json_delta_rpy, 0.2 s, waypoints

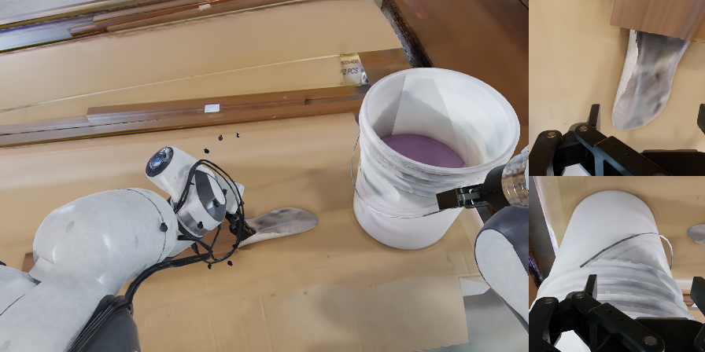R 349 -385 378, 46 0 -89, 0 100 0, 88. L 530 17 113, 10 -40 -91, 97 24 0, 88. Camera 20 -29 960, 60 -1 -80, -12 -99 -7

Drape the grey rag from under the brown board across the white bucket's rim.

{"left": {"position": {"x": 12.3, "y": -15.5, "z": -8.0}, "rotation": {"roll": -1.0, "pitch": -0.1, "yaw": -1.6}}}
